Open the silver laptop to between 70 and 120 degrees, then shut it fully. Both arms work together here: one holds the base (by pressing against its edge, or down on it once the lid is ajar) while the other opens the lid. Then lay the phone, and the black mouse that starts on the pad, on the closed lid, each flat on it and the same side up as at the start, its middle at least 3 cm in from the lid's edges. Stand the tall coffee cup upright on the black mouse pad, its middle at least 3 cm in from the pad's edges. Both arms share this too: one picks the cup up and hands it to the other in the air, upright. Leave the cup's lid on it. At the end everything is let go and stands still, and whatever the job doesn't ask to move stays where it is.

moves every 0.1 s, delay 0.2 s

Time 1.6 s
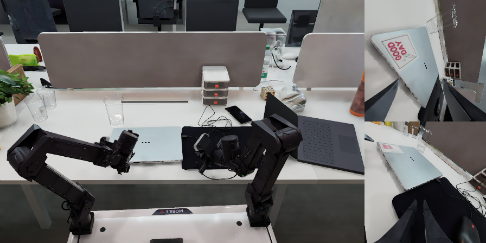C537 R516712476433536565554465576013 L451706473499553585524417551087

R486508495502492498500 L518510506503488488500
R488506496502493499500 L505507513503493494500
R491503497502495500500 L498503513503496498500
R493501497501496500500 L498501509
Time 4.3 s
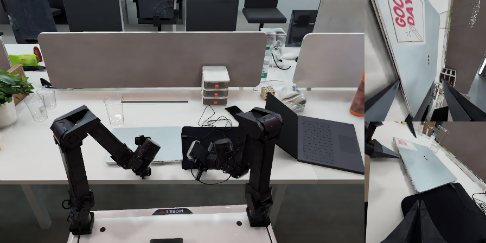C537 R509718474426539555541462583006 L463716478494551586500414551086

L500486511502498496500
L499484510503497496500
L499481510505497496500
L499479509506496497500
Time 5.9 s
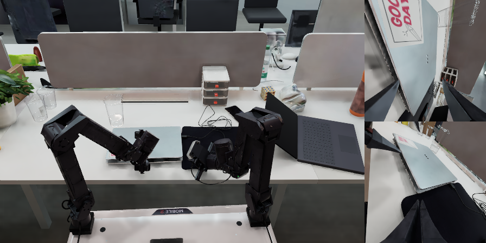C537 R509718474426539555541462583006 L462711479496556583501417556087

L499481507506496497500
L499482507507497497500
L499482507507497497500
L499483508506497498500
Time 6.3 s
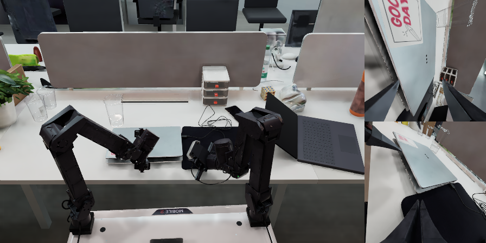C537 R509718474426539555541462583006 L462709479496556583501417556087

L499483507506496498500
L499483507506496498500
L499482507506496497500
L499483507506496497500
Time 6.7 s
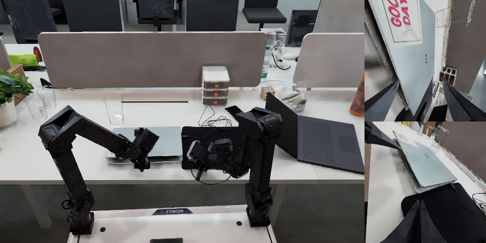C537 R509718474426539555541462583006 L463708480496556583501417556087

L499485507506497498500
L499486507506497498500
L499485507506497498500
L499485507506497497500
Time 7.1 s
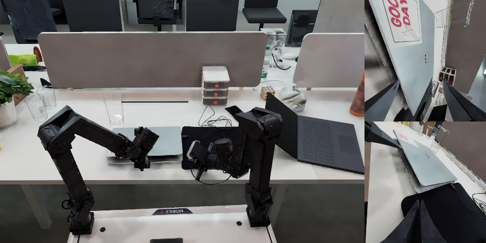C537 R509718474426539555541462583006 L462707480496556583501417556087

L499487507505497498500
L499489506505497498500
L499490506505497498500
L499490506505497498500
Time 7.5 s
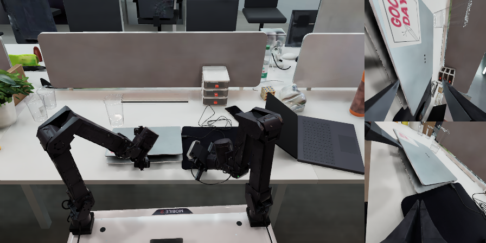C537 R509718474426539555541462583006 L462706480496555583501416555087

L500492505504497498500
L500495504502498499500
L500497503
hold
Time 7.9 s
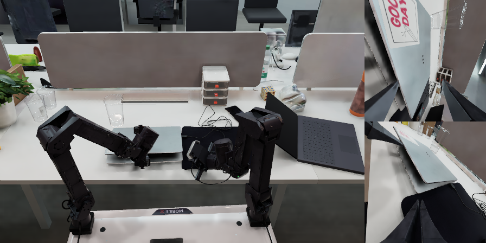C537 R509718474426539555541462583006 L462704481494552585499415552087

hold
L501502499
L501502499
L501502499
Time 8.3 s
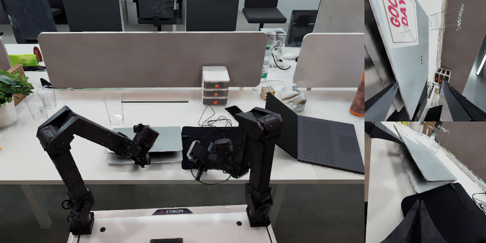C537 R509718474426539555541462583006 L462703481494551586498414551087

L501502499
L501502499
L501502499
L501502499
hold
R494501504 L501503502
R488502509 L501504506
R484503512 L501504506
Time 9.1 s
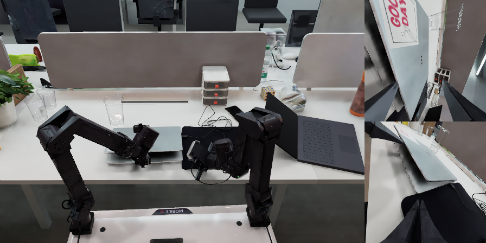C537 R509718474426539555541462583006 L462703482493551586497414551087

R485504512 L501503505
R487505511 L501502503
R488506510 L501501501
R491507508
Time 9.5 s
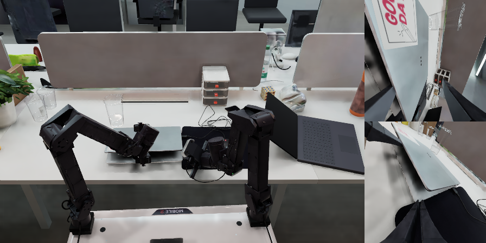C537 R503720478425539554540461583006 L462704484493551586497414550087

R494508507 L500500500
R497510504 L500499501
R498511502 L500498501
R500510500 L500489504497501500500
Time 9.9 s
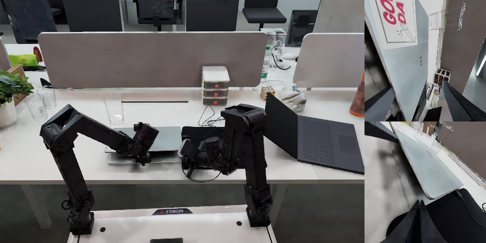C537 R500722480425539554540461583006 L462704485493551586497414551087

R502510499498502498500 L500481507495501500500
R502510498497502497500 L499469514493501500478
R503510498496501497500 L498464518492501500478
R503511497496501497500 L497464524491502500467
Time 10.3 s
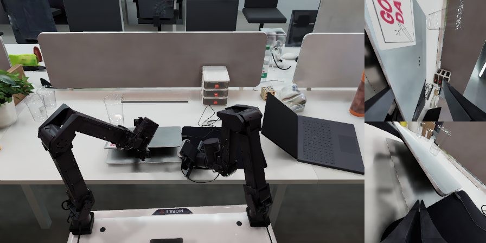C537 R498722482425535556541459581006 L462699487494555583497416555082

R503511497496501497500 L497468528489502500477
R503510497496501497500 L497475532487502501478
R503510497496501497500 L497480535488502501487
R502510497497500497500 L497485536489502501490
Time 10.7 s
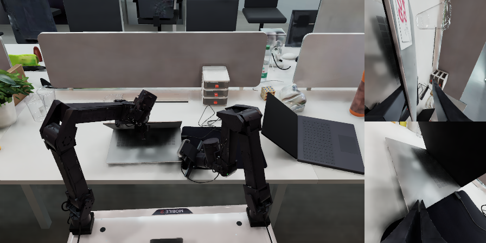C537 R498722482425535556542460581005 L461683500495563578494422562045

R502510497497500497500 L497489536489502501495
R502509497497500497500 L497495531491503502500
R503509497497500497500 L497499526493503502500
R503510497497500497500 L498503516494502502500
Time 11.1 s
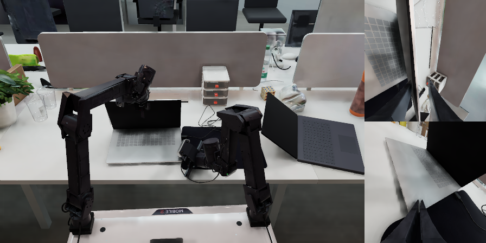C537 R498722482425535556542460582005 L460674517495569572493428569033

R503510497497501497500 L499505508495502501500
R503509497497501497500 L499507499496502501500
R503509497497500498500 L500508496496502501500
R502509497497500498500 L500508495496502502500
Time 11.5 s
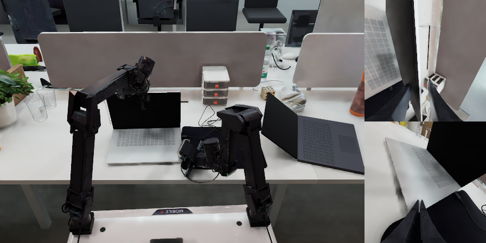C537 R498722482425535556542460582005 L460672525495571570494430571033

R503509497497501497500 L499508495496502501500
R503510497497501497500 L499508495496501501500
R503510497497500497500 L500508495496501501500
R503509497497500498500 L500508495497501501500
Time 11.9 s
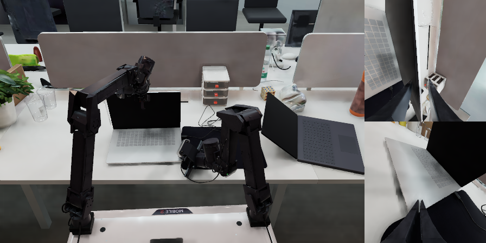C537 R498722482425535556542460581005 L460672525496571570494430571033

R503510497497500497500 L500507495497501501500
R503510497497500497500 L501506495497501501500
R503510497497500497500 L502503496
R503510497497500497500 L502502498
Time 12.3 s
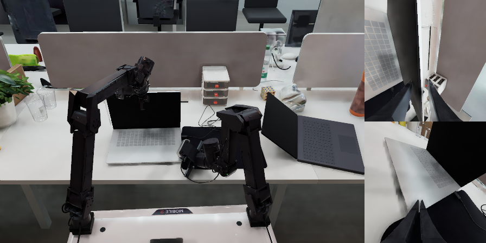C537 R498722482425535556542459581005 L459673524495572569495431572032

R503509497497500497500 L502501499
R503510497497500497500 L502501499
R503510497497500497500 L502501499
R503510497497500497500
R512500493497500497500 L501504494
R521490489497500497500 L501506488498500500500
R524479490 L502508476497500499500
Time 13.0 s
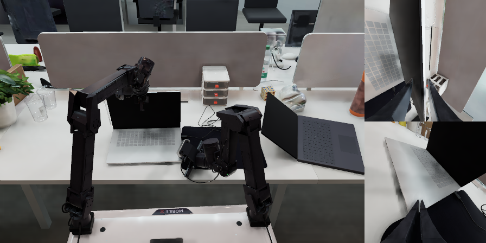C537 R499722481425536556542460582005 L459674523495573568495432573032

R521471494500499501500 L503512465495500499500
R521469503499499502512 L503517453493500499500
R523472510497499501512 L504521448491500499500
R525473521495500500524 L504528446491500499500
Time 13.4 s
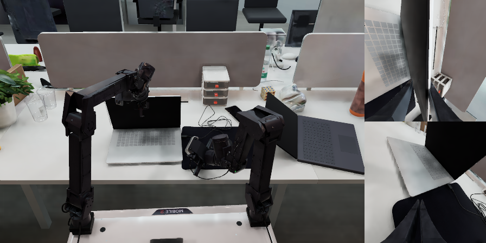C537 R509716478428541555542463583008 L460677514495576565495435575032

R525473529493500500519 L503532447492499499500
R527473535491500500527 L503537452493499499500
R527473537490500500519 L503539457494499499500
R527476538490501500527 L502540465495498499500
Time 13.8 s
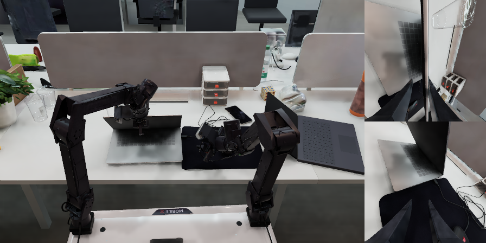C537 R520707488430547554545471584037 L461688493496583556496444583032

R528479539490502499519 L502540470496498499500
R528483540491505500527 L502539478498498498500
R528485541491507500519 L503537483
R528489543492510500510 L503531490
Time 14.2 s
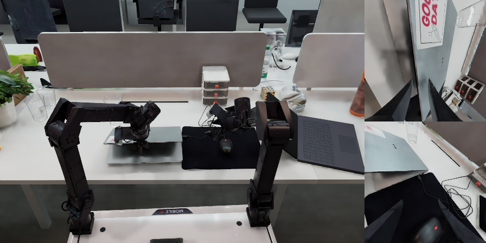C537 R532700505434557550550483585072 L462705479496587549496451587032

R529490545493512499500 L502527493
R531495547493515499500 L500523497
R531498548493518499500 L500521498
R532502549493520498500 L499517500
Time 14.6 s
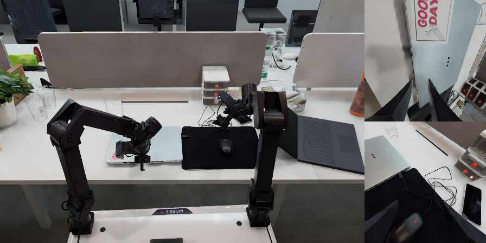C537 R542698519441564550560493580086 L463716474497587548495452587032

R532504550494521498500 L499515500
R533505550495522498500 L499513500
R532505550495523498500 L498512500
R529508545496519498500 L498507500
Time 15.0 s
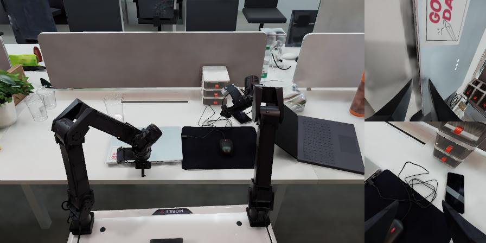C537 R556703539459573554580500560086 L463724473497587549495451587032

R527512540497514499500 L499506499
R523518532500508500500 L499497498
R520521527502504500500 L499488496501499500500
R519512523504501500500 L499477494503499500506
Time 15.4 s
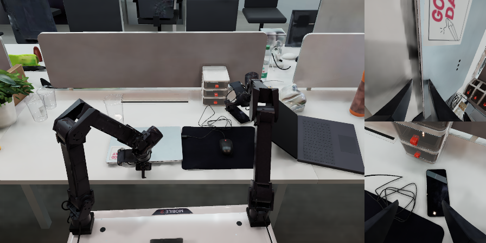C537 R565709554473579555590501543086 L463725473497586550495450586032

R519502520505500500500 L498468495505499501506
R513493515506499500500 L496475496504499501505
R507491511505498501500 L495484496503499502500
R501490509504498501500 L496493497
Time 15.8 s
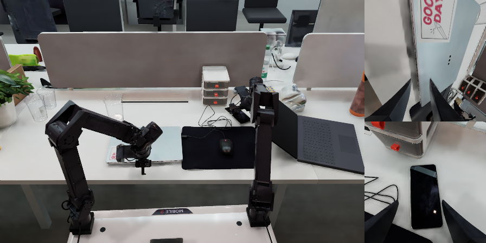C537 R574719560476580555593502538086 L464716472498584553495446584037

R500489507504498501500 L497496499
R500490506505498500500 L497499501
R499490506505498500500 L498499501
R499489507505499501500 L498499501
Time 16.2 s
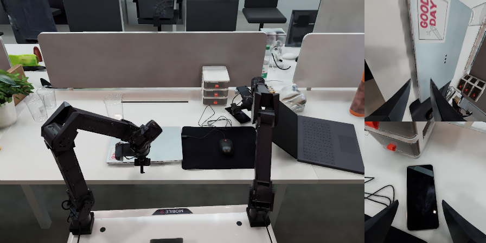C537 R575719561476580554592502538086 L463714471497584554496446584039

R500486508505499501500 L498499501
R500488507504499500500
R500493504503499500500
R500497501
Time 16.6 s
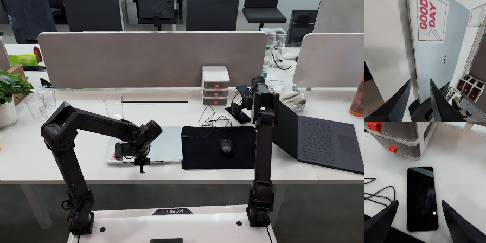C537 R575718562475579556592502539086 L463713471496583555495445583039

hold
R500497501
R500498500
hold
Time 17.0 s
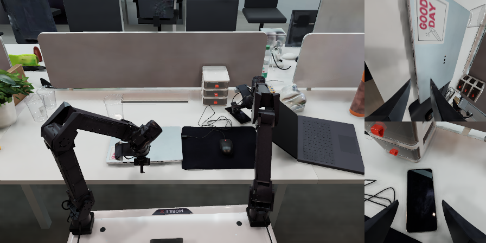C537 R575717563475578557592501539086 L463713471496583555495445583039

hold
hold
hold
hold
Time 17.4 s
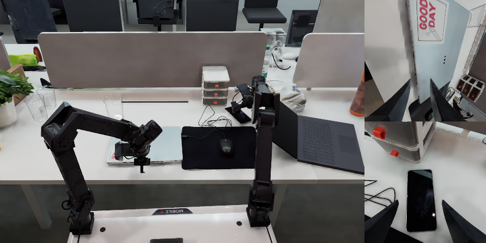C537 R575717563475578557592501540086 L463713471496583555495445583039

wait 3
R496507506
R493515511
R492521511
R493525506
R498520504
R501517503
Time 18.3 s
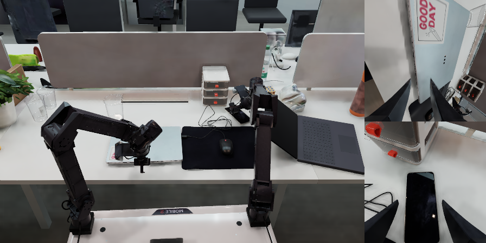C537 R573721566474578557591501541086 L463713471496583555495445583039

R501518501
R501521500
R501516500
R501509500
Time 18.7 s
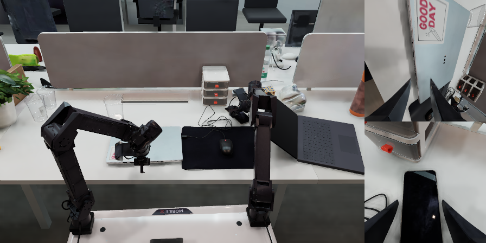C537 R572725567474577558591501541086 L463713471496583555495445583039

R501507499499501499472
R501508499498501499472
R501508499498501499483
R501508498498501499483
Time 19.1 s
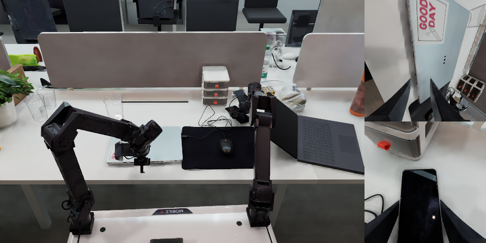C537 R572727567473577558591501541076 L463713471496583555495445583039

R501507498498501499483
R501498498
R502490497
R501483496
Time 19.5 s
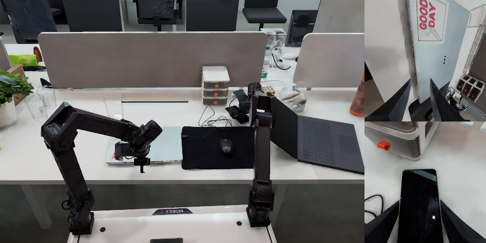C537 R572727567474577558591501541076 L463713471496583555495445583039

R502476497
R501478499
R500480503503499501490
R499481505505499501490
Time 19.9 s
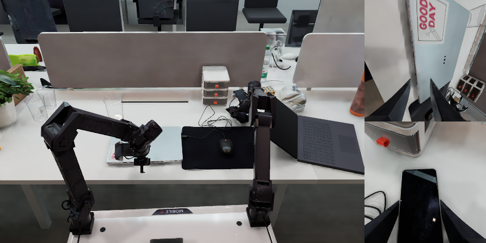C537 R573726565476580554592501539076 L463713471496583555495445583039

R499482506505499501490
R499483506505499501490
R499482506505499501490
R499484506505499501490
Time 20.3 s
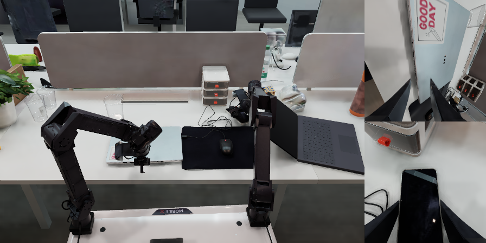C537 R573725564476581554592502539076 L463713471496583555495445583039

R499489504503499501490
R499496502
hold
R499502499
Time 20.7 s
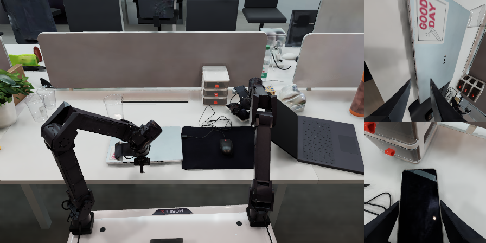C537 R573721566475578557592500540076 L463713471496583555495445583039

R499502499
hold
hold
hold
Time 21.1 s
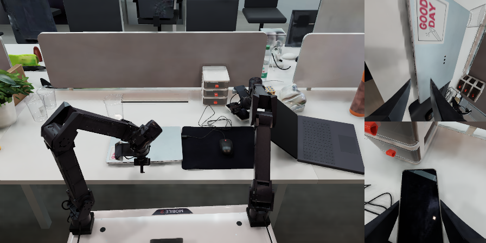C537 R573721566475578557592501540076 L463713471496583555495445583039

R496496496 L496498502501502502500
R492490493 L492497505503505504500
R485475486 L483493512508511510511
R481461481 L477490517512516515511
R479453476 L473486522515520518515
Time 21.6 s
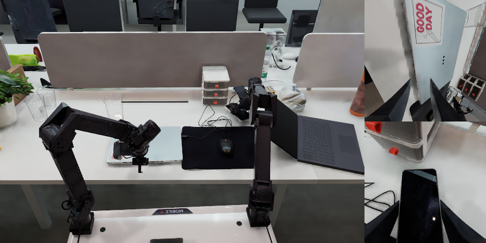C537 R571719564474579556592502540076 L460713472495582557501443582041

R479452473 L472485523516521519510
R475463467500504499490 L472484524516522520514
R471472463500506499490 L473484524516523520510
R465482461500507499490 L476484525516524519513
